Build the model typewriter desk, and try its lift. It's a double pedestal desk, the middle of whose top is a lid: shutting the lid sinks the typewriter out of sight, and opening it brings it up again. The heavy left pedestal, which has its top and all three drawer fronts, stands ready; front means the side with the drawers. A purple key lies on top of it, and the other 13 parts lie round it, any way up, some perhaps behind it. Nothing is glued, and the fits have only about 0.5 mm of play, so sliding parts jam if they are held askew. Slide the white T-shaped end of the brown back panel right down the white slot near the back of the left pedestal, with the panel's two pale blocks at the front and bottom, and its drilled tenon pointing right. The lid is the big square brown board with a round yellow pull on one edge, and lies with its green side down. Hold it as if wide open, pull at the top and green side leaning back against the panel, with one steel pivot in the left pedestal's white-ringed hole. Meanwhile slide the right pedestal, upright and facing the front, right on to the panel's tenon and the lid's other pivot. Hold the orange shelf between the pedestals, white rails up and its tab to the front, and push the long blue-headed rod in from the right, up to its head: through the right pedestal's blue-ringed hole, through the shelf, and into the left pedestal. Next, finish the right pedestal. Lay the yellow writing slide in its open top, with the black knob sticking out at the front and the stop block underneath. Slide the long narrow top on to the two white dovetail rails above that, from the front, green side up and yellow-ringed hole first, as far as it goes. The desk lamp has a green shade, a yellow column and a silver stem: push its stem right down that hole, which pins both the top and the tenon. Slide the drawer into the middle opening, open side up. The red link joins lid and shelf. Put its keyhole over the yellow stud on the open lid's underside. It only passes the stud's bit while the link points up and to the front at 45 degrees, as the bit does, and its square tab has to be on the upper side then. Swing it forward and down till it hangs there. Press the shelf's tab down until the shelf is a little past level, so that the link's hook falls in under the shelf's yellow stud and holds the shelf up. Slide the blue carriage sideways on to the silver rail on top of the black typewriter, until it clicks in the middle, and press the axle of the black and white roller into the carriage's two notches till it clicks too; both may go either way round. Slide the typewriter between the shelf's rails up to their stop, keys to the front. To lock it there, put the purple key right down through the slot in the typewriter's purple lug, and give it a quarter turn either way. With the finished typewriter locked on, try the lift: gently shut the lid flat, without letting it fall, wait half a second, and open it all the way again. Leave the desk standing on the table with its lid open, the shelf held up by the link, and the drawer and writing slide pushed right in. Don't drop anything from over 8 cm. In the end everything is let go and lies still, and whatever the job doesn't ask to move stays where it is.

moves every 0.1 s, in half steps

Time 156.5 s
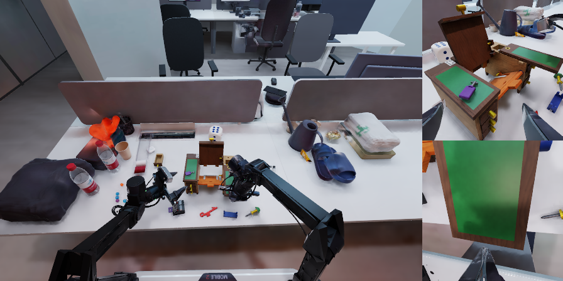C547 R528686336474596498596526498000 L474674354576522561562502421083

hold
hold
R500500514
R500500528
R501502536
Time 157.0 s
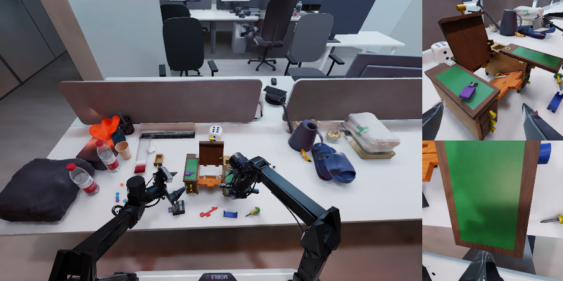C547 R528686340473596498596527498000 L474674354576522561562502421083

R503502534
R503500534
R503500534
R501500534
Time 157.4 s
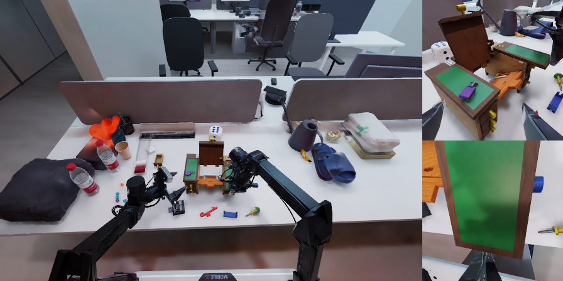C547 R528686345473596498596527498000 L474674354576522561562502421083

R501500534
R500500532
R502500528
R503502522
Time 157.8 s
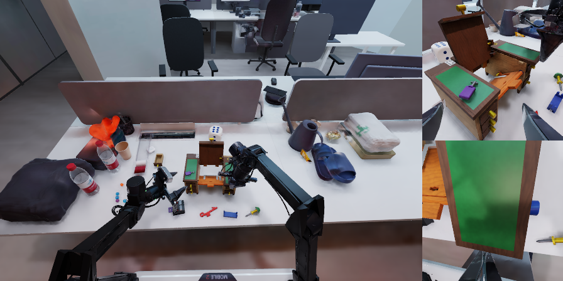C547 R528686352473596498596527498000 L474674354576522561562502421083

R502502516
R500500516
R500500516
R501502510
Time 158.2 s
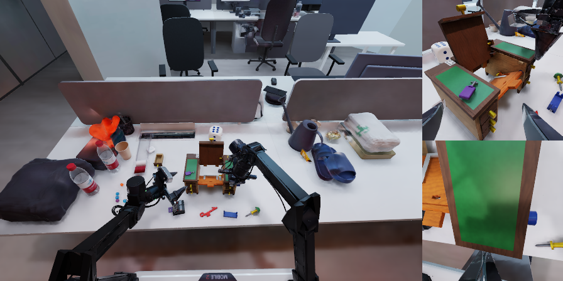C547 R528686355473596498596527498000 L474674354576522561562502421083

R501502508
R500500512
R501500510
R501502506
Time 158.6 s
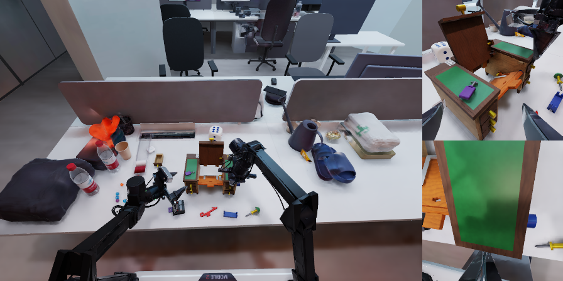C547 R528686356473596496596527498000 L474674354576522561562502421083

R501502506
R501502506
R501502506
R501502506
R501502506
R501502506
R501500506
R501500506
R501500504
hold
R499500504
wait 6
R497500480
R498500456498500502500
R508498438492508499500
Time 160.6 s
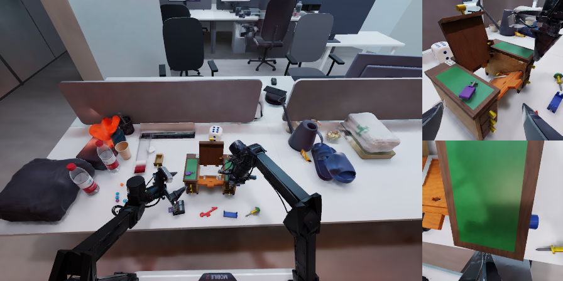C547 R528687354472596499596528498000 L474674354576522561562502421083

R517500421482516498500
R535504429477526497514
R546504441475534497511
R552506454476538499515
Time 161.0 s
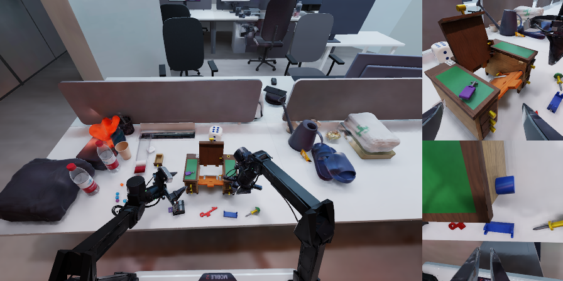C547 R534689346473596496595526481012 L474674354576522561562502421083

R555508460476540499507
R554508464478540499516
R550510467478538499512
R548510469476538499514
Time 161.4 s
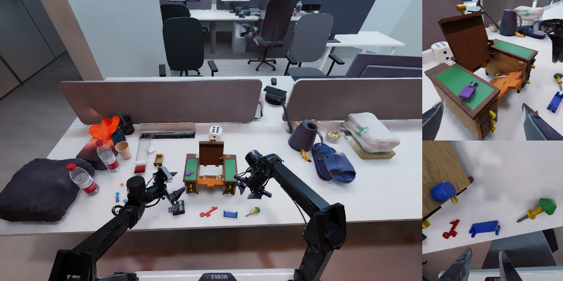C547 R544692344472596494587522456030 L474674354576522561562502421083

R549512471476538499508
R547512471476540499512
R545514472478540499508
R543514472478540499508
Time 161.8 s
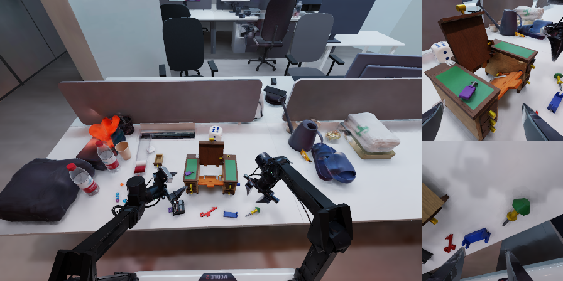C547 R552695343472596493575518437042 L474674354576522561562502421083

R541516474476538501500
R537520475476538501500
R533520473478534501500
R521514473480526501500
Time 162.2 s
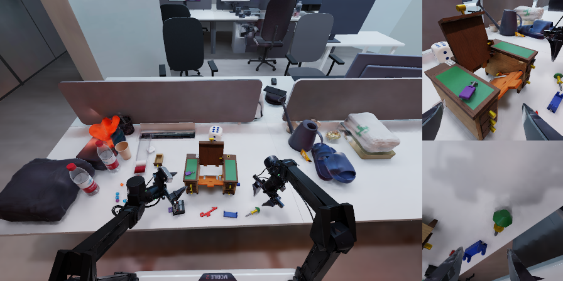C547 R560700342470595493557511419046 L474674354576522561562502421083

R513514474482520502500
R507514475482516502500
R506516473482516502500
R504512473482514502500
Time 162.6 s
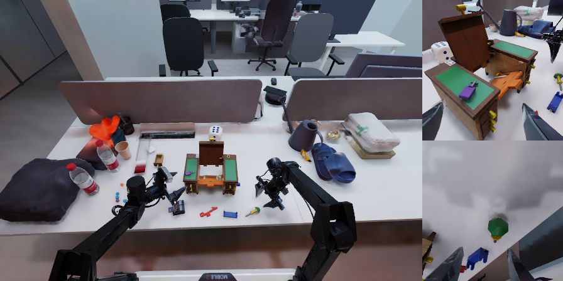C547 R563703342469595492548509413046 L474674354576522561562502421083

R502508473484510502500
R498508474484508502500
R496510472484508502500
R496512472482508502500
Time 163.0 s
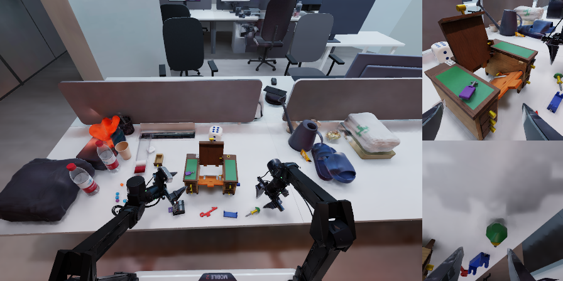C547 R563705342469595491544506411046 L474674354576522561562502421083

R496506472484506502500
R496500472486504502500
R496496472488502502500
R496496472488502502500
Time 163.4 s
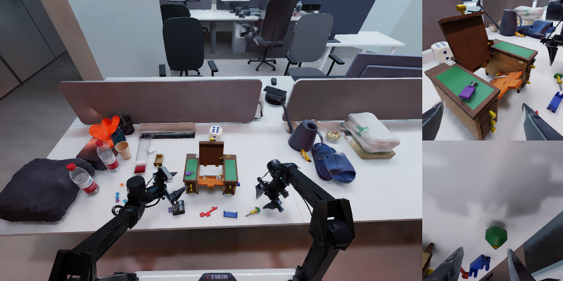C547 R563707342469595491543505410046 L474674354576522561562502421083

R496494472488502502500
R496494472488500502500
R497494478490500501500
R496496486
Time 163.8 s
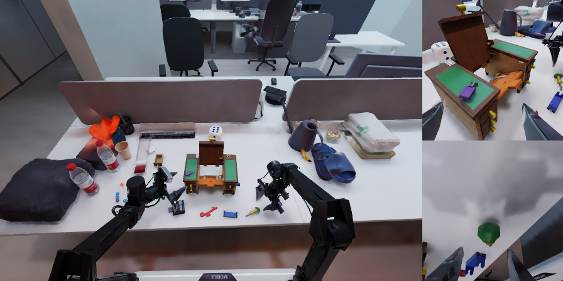C547 R563706339468594487542501409046 L474674354576522561562502421083

R497496492
R499498496
hold
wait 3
R496518499
